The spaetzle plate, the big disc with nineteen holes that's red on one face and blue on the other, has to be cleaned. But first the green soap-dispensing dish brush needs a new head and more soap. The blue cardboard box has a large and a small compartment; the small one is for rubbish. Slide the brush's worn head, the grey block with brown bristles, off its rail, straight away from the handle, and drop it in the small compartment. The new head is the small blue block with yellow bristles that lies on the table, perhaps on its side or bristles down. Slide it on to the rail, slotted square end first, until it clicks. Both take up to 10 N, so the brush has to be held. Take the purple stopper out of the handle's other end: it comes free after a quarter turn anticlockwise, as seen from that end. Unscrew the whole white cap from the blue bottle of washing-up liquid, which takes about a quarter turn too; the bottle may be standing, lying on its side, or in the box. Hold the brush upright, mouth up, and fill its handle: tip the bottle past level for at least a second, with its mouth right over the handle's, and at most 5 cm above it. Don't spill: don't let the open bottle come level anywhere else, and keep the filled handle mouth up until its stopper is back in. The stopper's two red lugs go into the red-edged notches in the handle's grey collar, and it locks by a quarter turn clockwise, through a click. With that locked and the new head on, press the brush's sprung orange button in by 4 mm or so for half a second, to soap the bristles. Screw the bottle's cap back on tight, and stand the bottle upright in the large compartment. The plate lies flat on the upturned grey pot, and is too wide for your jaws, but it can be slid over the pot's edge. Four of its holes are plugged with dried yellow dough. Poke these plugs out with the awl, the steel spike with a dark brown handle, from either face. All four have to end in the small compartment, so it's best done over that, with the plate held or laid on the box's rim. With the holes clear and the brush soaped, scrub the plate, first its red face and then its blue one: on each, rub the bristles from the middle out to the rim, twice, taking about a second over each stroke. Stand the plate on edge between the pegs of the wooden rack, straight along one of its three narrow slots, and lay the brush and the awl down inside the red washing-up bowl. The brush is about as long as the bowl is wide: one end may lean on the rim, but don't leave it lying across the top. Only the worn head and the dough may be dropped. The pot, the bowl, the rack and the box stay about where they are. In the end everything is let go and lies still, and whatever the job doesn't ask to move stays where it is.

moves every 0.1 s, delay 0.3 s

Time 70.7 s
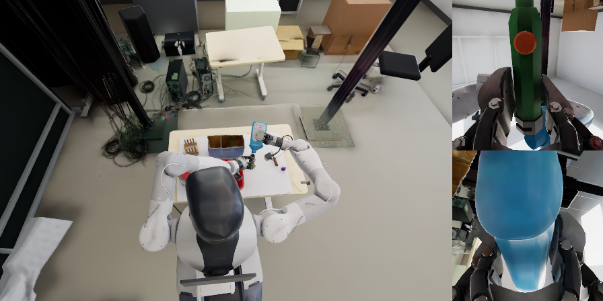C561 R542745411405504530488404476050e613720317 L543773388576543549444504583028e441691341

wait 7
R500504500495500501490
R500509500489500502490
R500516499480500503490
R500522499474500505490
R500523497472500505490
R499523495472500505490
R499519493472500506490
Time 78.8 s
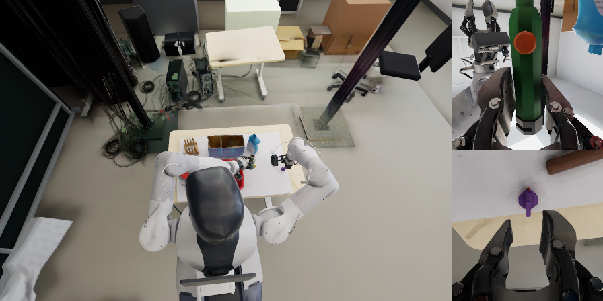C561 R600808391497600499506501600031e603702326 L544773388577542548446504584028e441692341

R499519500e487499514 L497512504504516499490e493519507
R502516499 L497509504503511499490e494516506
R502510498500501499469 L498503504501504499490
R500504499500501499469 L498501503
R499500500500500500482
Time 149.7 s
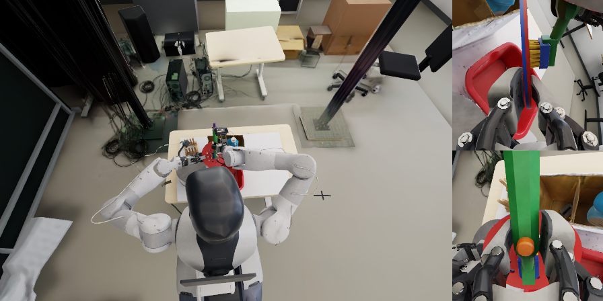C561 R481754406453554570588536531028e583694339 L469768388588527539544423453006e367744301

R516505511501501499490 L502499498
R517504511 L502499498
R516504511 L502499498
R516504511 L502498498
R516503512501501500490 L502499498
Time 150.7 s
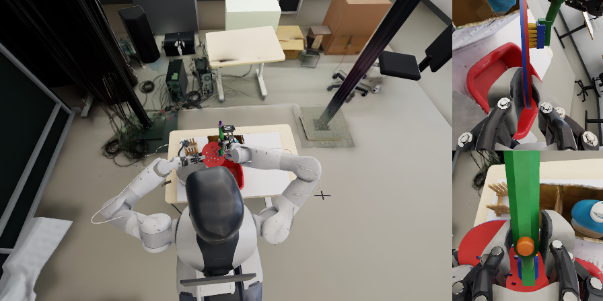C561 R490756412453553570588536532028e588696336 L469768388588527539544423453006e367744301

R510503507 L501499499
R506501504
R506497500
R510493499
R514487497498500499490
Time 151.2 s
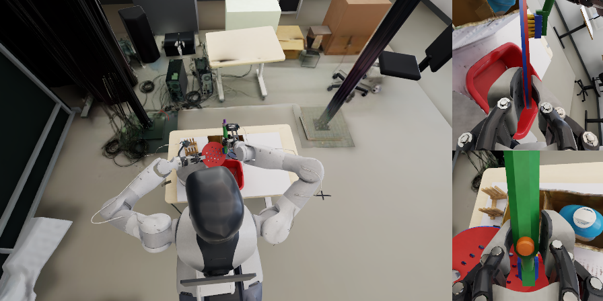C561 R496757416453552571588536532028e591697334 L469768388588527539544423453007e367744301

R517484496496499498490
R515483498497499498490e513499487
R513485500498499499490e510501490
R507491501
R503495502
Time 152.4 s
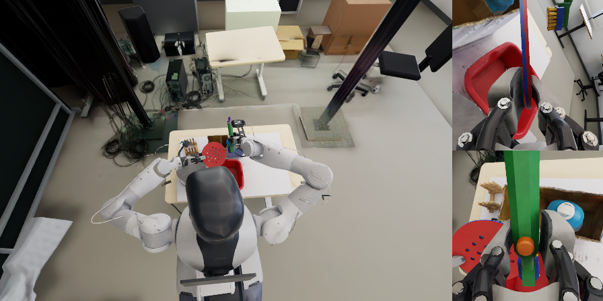C561 R504750414453557567588536531028e597696328 L470768387589526538543423453006e367744301

R513499503503502501490
R503500500e505507499
R492500492494499499490e497499503 L503502498506502503494
R486499487487498499490 L505505495511504505494
R476493480480497498490 L510507490518508507494
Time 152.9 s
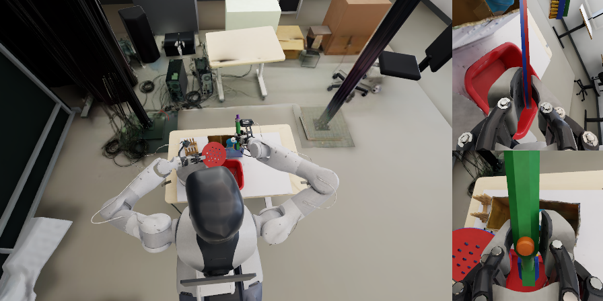C561 R515748418455551574589535530028e603698323 L470768387589526538543423453006e367744301

R472489476475498497490 L512510487524510510494
R467486475475497496490 L513510486526511511494
R468487475474497496490 L513509485526512511494
R468488474473498497490e459485520 L512507485526512511494
R467489475473498497490e456490521 L511506485526512511494e503509497
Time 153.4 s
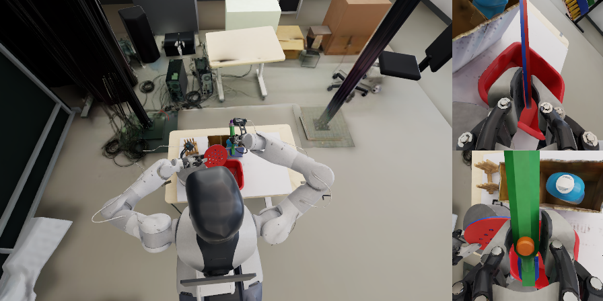C561 R507749409455572553589540521028e597693327 L472771386589527537546445431006e368745301

R469496478477498497490 L510503486526513511494e503509497
R473501482483499498490 L509499487526513510494
R480507488491500499490 L507495487527513510494
R485511492497500500490 L507494486526513510494
R492508495 L504490487526513510494
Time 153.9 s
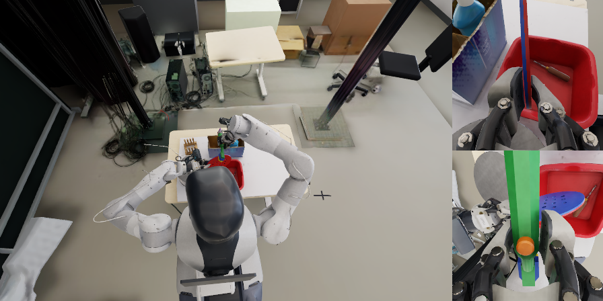C561 R490744394459591509591541505028e576685336 L477775379590530531532501405006e369747301

R497505495e495494497 L503487488527514511494
R498501498e494492496 L500482488527514511494
L499478488527515510494e496492498
L496473488527515510494e494488498
L494468489526514510494
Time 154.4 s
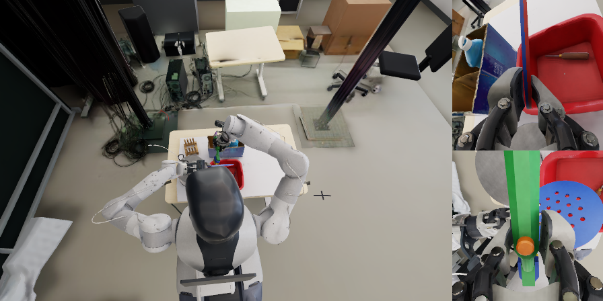C561 R485747391458591504591542502028e571684338 L479773374591534525507547412006e368746301

L490462489526515510494
Re495493496 L488458489526516510494
Re495492495 L488464493520511508494
R502501501 L491472495513507506494
L495486497506504503494
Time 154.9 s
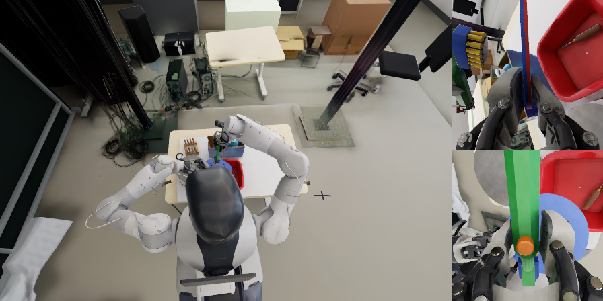C561 R485747391459591505591541502028e570683337 L476759369590540517475580446006e365739300

L499494499
hold
hold
hold
hold
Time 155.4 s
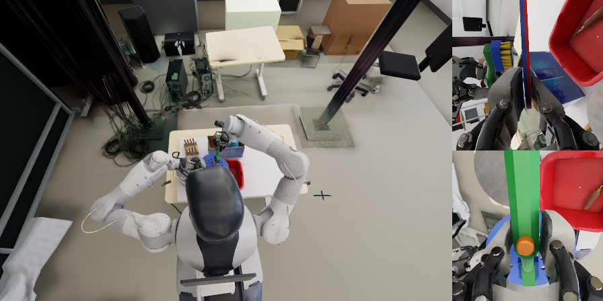C561 R485747391459591504591541502028e569682336 L473747367588544515462587468006e363732300

R498506498500500501490
R497513495499501503490
R496515492
R495514493
R495507496
R498503497
R504505500
R509508503
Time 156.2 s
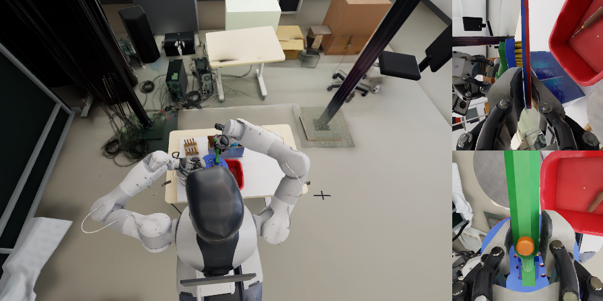C561 R484752390457590505590543501028e571683337 L473747367588544515462587468006e363732300

R512511505501500499490
R513511506
R513511505
R514511505
R513511505500501500490
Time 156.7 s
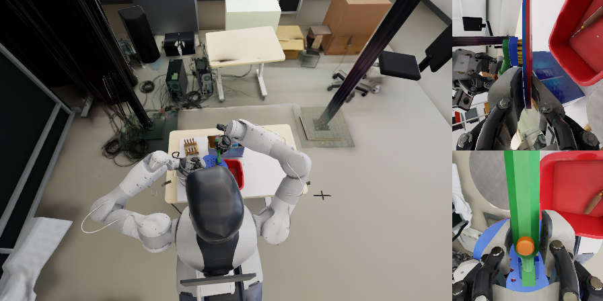C561 R486754391456590505590544501028e572684337 L473747367588544515462587468006e363732300

R513511506
R513512506
R513512505500500499490
R513511505
R513510505501500500490
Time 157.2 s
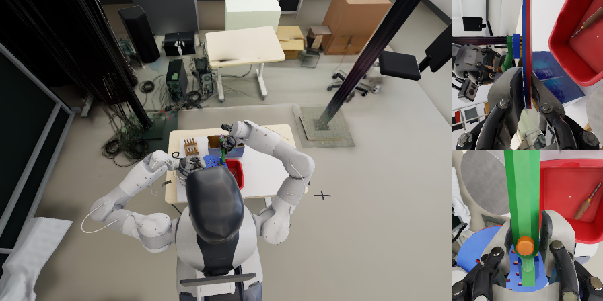C561 R493758394456590507590544501028e577686337 L473747367588544515462587468006e363732300

R508507502
R503505500
R501498500
R502492502
R490485497
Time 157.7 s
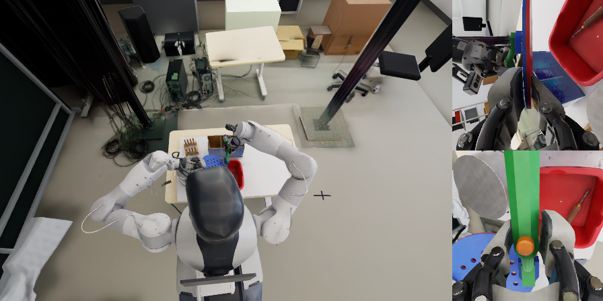C561 R498762397456590508590544502028e579688337 L473747367588544515462587468006e363732300

R477481492
R468478486
R468478485
R475484488
R481491492
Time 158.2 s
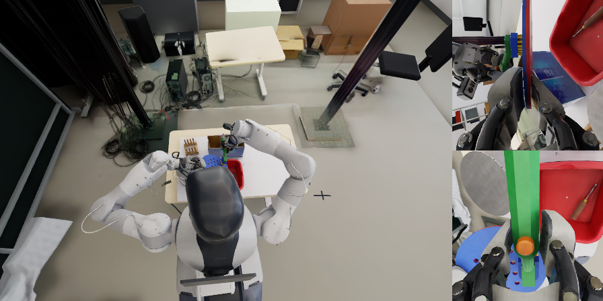C561 R493756394457590508590543501028e577686336 L473747367588544515462587468006e363732300

R489501495
R493506495
R497507496
R498504497
R504505496500500500490
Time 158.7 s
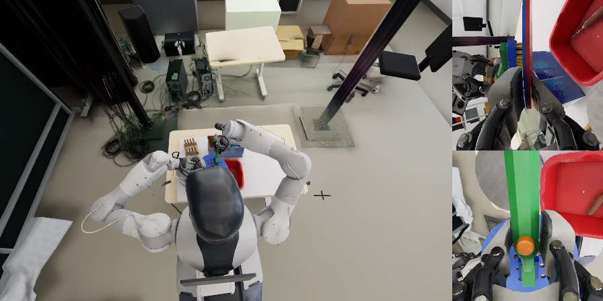C561 R484751390457590508590544502028e572683336 L473747367588544515462587468006e363732300

R510507494
R514509493
R516510494
R516509495500500499490
R516508495e510498492
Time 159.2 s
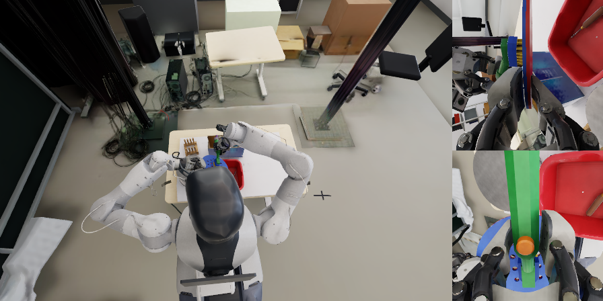C561 R486753389456589509590544501028e575684335 L473748367588544515462587468006e363732300

R515508495501500499490e510498492
R516508495
R516509495
R516508495
R515508496
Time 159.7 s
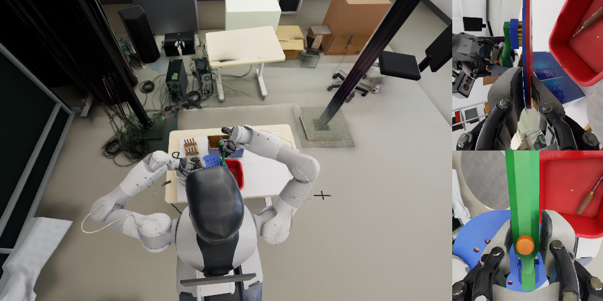C561 R492756387456589510590544501028e580684333 L473747367588544515462587468006e363732300

R514507496501500500490
R509505497
R503503497
R504498500
R508493502
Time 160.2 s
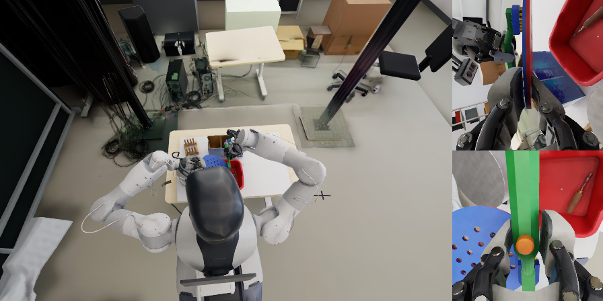C561 R500759386456589512590544502028e586685329 L473747367588544515462587468006e363732300

R514487507497499499490
R517482510496499500490
R515483512497499500490
R512487509497499500490
R506493506
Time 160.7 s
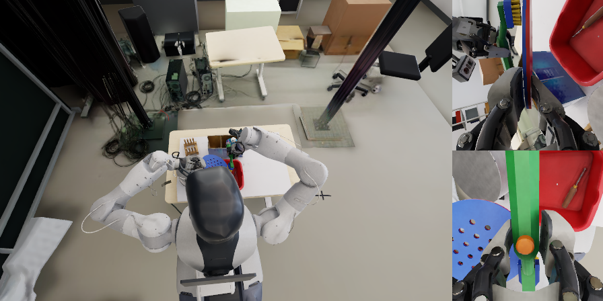C561 R504756386457590507590543502028e588685328 L473747367588544515462587468006e363732300

R502498504
hold
hold
hold
hold
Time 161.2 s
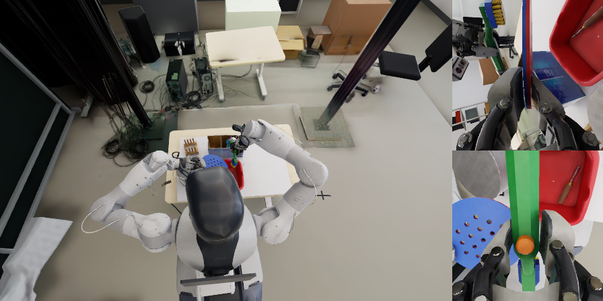C561 R508752388456590504590543501028e587684328 L473747367588544515462587468006e364732301

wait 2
L493501508500502505494
L486501516499503509494
R498509494500506498490 L478498529499503513494
R496519488501511496490 L474499535499504516494
R493529478500515494490 L470499542500504519494
R491533476500518493490 L468501545500504521494e518460536
R490536476499516492490 L466502551502503524494e524453536
R491536479498515491490e476489508 L463506556503502527494
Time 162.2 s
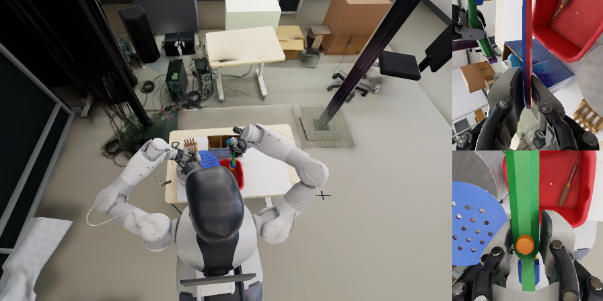C561 R507757387461592510591540490028e587684328 L463749378577563508441575470006e368727311

R491538482498516490490e460480508 L465507558504501528494
R494539485498517488490 L467509558505500528494
R493544485498518486490 L470510558507499529494e548464530
R491549486497519484490 L471511559508498529494e555469528
R493552489497514486490e430503515 L474512551508498526494
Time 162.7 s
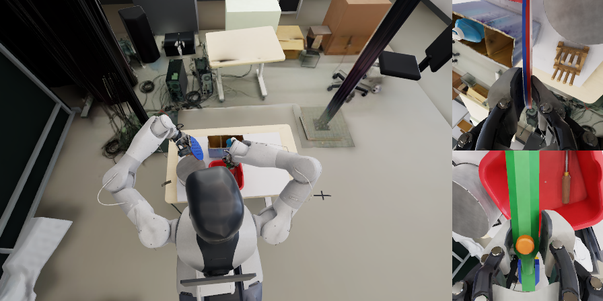C561 R502773378477596517588528462028e579681331 L448752401546588508415547476006e381710328

R495552495499510489490e443516517 L479513542507497521494
R500551497499506493490 L489517523504498511494
R500550497499502498490 L496520508501499504494
R502539499 L497514501e503497500
R503529498 L499505500e504492499
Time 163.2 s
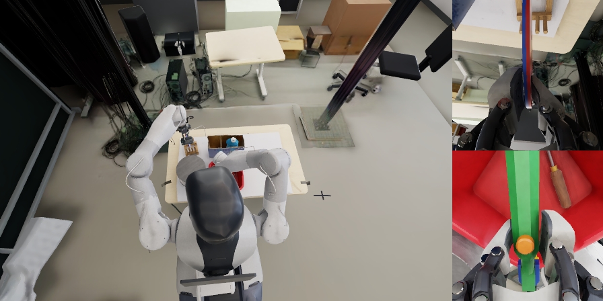C561 R498799373505599516577507436028e548681339 L435759429502598522403507478006e405699340

R501518500 L495498501
R501513499 L497499501
R501506500e503508505
R501502500e504505503
hold
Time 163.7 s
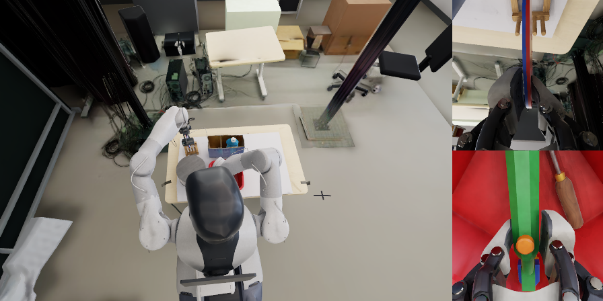C561 R498814372505599515576506435028e543691346 L435764430500598522403505477006e407699341

hold
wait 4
R500500500500500500518 L500505501500499501494
R500500500500500500518 L500511502499499502494
R500489500500500500516 L501515501
R501478500 L501515500
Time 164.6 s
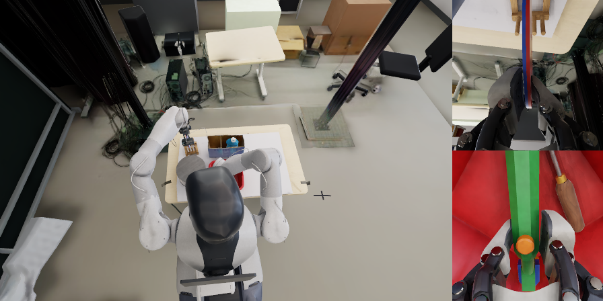C561 R498816372506599516576506435028e544692347 L435764430499598522403504477006e407699341

R500463501 L500513500
R499454500 L500513499
R498459501 L501522498
R499470501e511486489 L501534497
R500485500e507494495 L500536496e501513503
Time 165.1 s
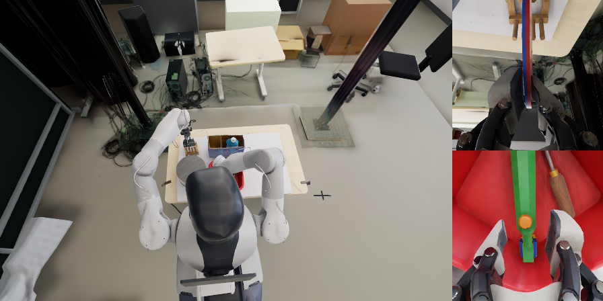C561 R499806372506599515576505435045e546687344 L434769431497598522403503476006e409702342

R499495500 L500530498e502511503
L499522499
L501515498
L501507499
L501502500
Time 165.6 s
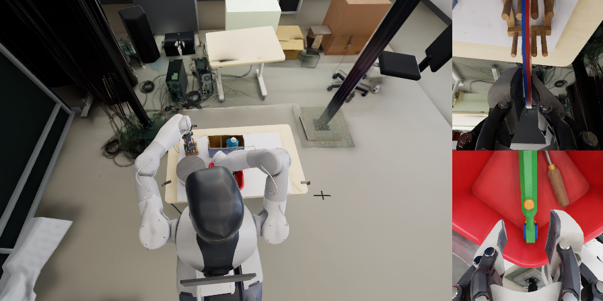C561 R498796373506599516576506435045e550681339 L434781431498598522403503476006e408707343

hold
hold
hold
hold
L501501499500499500534
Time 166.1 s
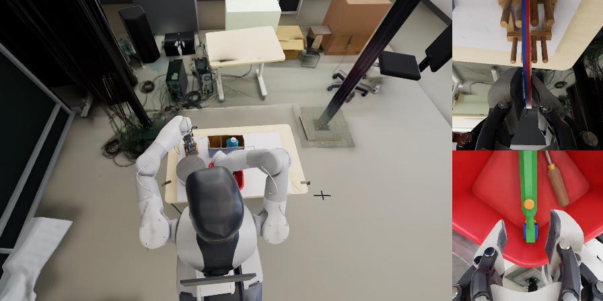C561 R498796372506599516576506435045e549681339 L434785431497598521403503476006e408709344

L500501499500499500534
L501501500500500500526
L500500500500500500507
hold
hold
hold
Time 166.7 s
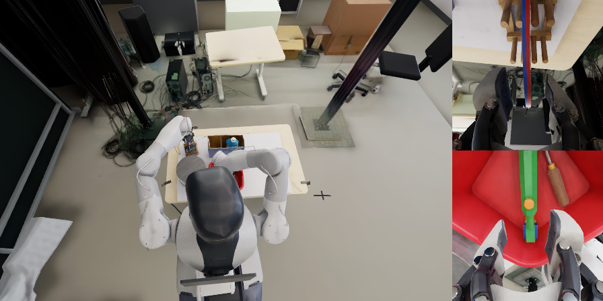C561 R498796372506599516576506435045e549681339 L434785431497598521403502476038e408708343

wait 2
L501490497
L501480495
L501465495
L501457493
L501461495
L500472496501501500500
L499487497
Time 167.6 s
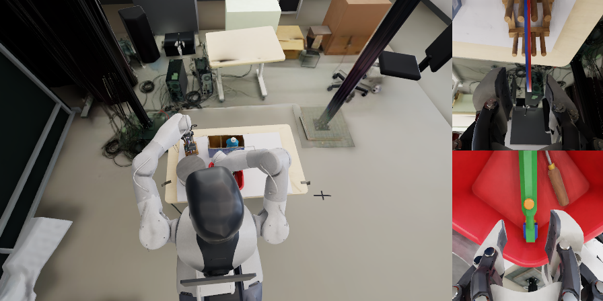C561 R498796372506599516576506435045e549681339 L435776428497598521403502476039e407704342

L498496499
hold
hold
hold
hold
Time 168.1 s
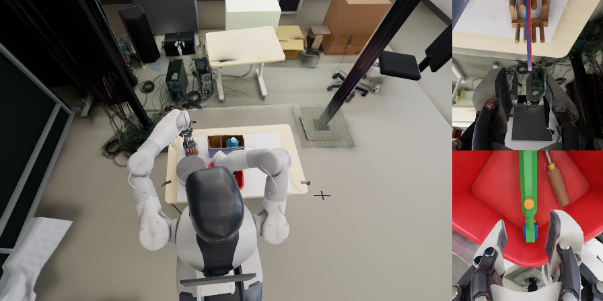C561 R498796372506599516576506435045e549681339 L435766427498598522403503476039e405698340

hold
hold
hold
hold
hold
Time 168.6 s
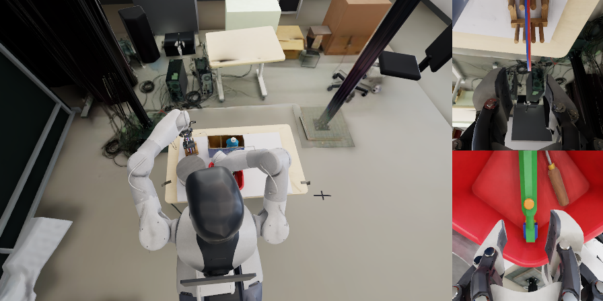C561 R498796372506599516576506435045e549681339 L435766427498598522403503476039e405698340

hold
hold
hold
hold
hold
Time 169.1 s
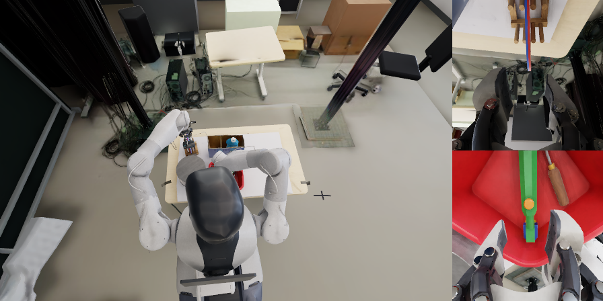C561 R498796372506599516576506435045e549681339 L435766427498598522403503476039e405698340

done
